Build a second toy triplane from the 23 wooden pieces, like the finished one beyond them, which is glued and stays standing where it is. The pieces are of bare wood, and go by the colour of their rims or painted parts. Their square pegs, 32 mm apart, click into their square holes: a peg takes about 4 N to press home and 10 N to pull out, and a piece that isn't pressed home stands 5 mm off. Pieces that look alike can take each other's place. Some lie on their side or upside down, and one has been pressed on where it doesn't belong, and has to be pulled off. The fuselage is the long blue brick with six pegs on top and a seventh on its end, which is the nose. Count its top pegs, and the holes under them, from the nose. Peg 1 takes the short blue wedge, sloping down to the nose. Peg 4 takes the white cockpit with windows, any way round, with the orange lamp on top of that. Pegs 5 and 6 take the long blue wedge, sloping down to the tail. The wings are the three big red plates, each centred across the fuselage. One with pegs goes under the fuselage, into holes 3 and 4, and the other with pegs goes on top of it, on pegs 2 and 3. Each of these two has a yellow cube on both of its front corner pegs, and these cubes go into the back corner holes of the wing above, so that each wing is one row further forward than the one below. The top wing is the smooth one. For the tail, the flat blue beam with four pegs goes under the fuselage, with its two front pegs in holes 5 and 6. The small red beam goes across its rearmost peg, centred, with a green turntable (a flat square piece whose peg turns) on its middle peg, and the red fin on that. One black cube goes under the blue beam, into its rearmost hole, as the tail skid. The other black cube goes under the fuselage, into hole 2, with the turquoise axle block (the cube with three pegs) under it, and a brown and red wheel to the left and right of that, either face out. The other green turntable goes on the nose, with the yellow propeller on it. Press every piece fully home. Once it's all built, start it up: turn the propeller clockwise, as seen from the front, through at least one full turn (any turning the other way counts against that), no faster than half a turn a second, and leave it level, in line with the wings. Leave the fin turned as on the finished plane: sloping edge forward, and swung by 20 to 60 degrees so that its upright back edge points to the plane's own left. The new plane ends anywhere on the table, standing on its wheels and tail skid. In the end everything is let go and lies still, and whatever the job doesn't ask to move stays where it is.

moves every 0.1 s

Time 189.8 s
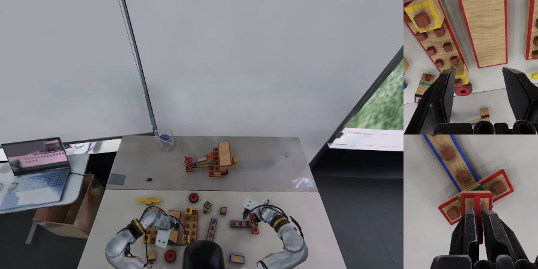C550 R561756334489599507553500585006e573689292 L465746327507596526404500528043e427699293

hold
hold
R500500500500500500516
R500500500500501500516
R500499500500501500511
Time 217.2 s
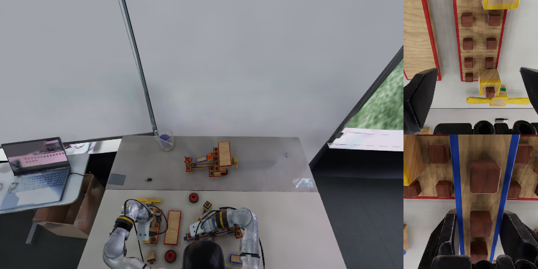C550 R511765324516599501480503598031e537697316 L438754332501599514400501502077e426696291

R500503499
R501502499
hold
R500499501
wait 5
R501503499500500499490
R502506497499500499490
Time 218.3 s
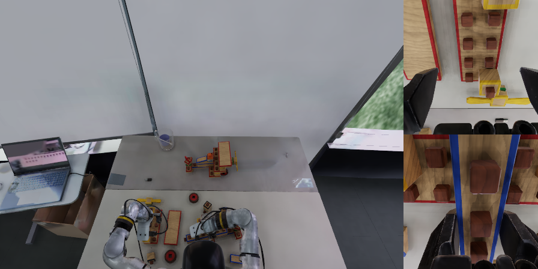C550 R511766323516599500479504598031e537698316 L438754332501599514400501502077e426696291

R504509495498499498490
R504511493497499498490
R504511493497499498490
R504510493497500498490
R504508493497500498490
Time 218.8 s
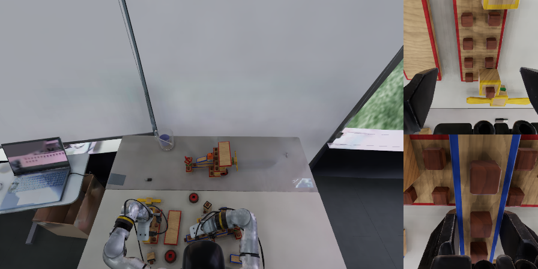C550 R511767323517599500479503598031e536699316 L438754332501599514400501502077e426696291

R504508493497500498490
R504508493497500498490
R502503497499500499490
R499498500500500501490
hold
hold
hold
R500502499
R500502499
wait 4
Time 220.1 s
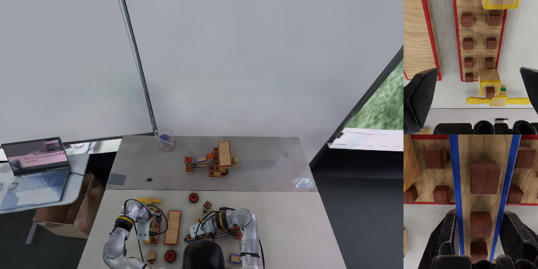C550 R511767323516599500479503598031e537699316 L438754332501599514400501502077e426696291

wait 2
R501503498499499499490
R502506496498499498490
R504508494497500497490
R505510493497500497490
R505508494496500497490
R504508494494500498490
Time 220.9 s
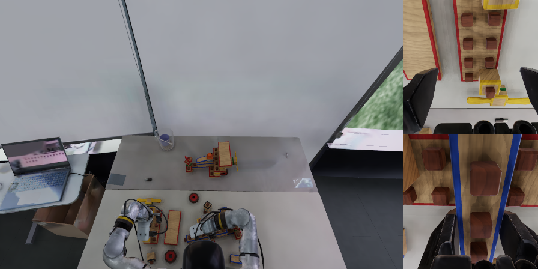C550 R511767323518598500479504598031e536699316 L438754332501599514400501502077e426696291

R503507494495500498490
R503506494497500497490
R503506494499500498490
R504506494500500498490
R500500500500500500490
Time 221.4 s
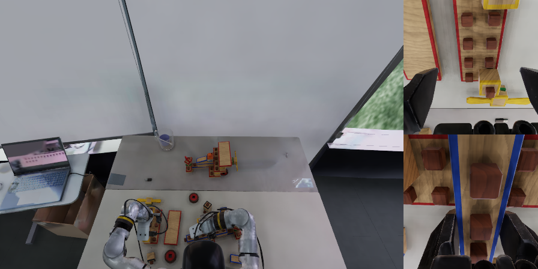C550 R511768323520598501479504598031e535699316 L438754332501599514400501502077e426696291

R500500500
hold
hold
hold
R500490499
R500479499
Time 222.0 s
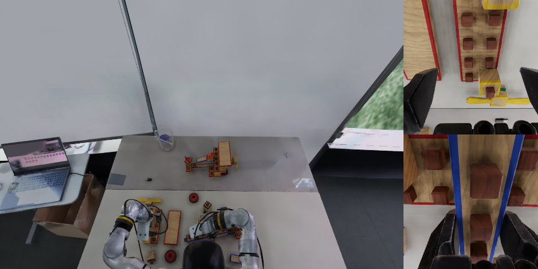C550 R511767323520598501479504598031e535699316 L438754332501599514400501502077e426696291

R504477499499499500490
R507481500499499499490
R503497499
R497510499
R497510501
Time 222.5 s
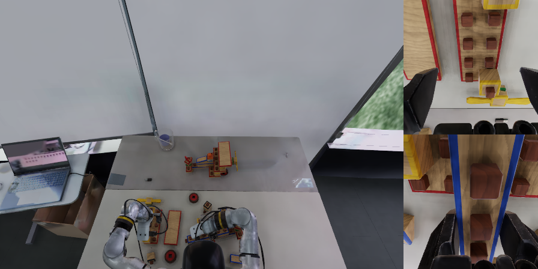C550 R512764321521598498477507597031e536696316 L438754332501599514400501502077e426696291

R499503504
R500498505
R500498504
R500498503
R500498503
